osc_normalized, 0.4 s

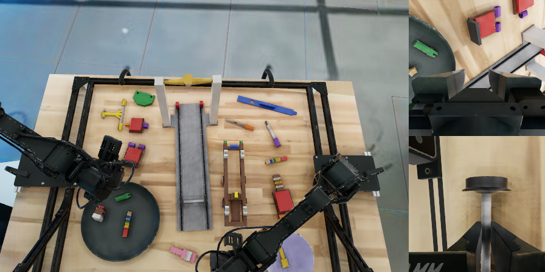R -313 -90 28, -24 28 -93, 96 -6 -26, 7. L -29 247 155, 31 -36 -88, 84 -32 43, 34. Camera -307 -1 1037, 40 -1 -92, 1 -100 2

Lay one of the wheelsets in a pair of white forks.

[0.246, -0.039, 0.372, -0.001, -0.130, 0.029, 1.00, 0.000, 0.000, 0.000, 0.000, 0.000, 0.000, 0.16]
